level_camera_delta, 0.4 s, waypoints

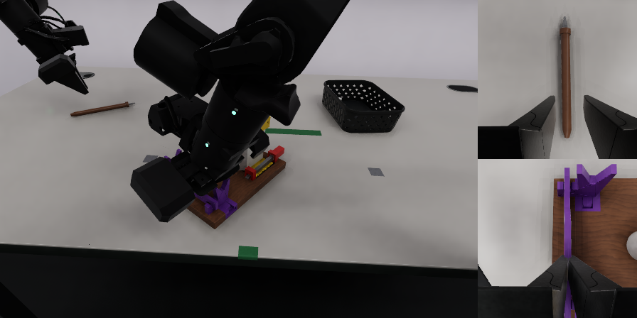R -57 257 276, -37 89 28, 63 2 77, 4. L -363 234 584, 34 92 18, 47 0 -88, 27. Camera 301, 1 60 80, 100 -2 0

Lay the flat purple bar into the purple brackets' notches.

R500505500499500499496 L500500500500499500501
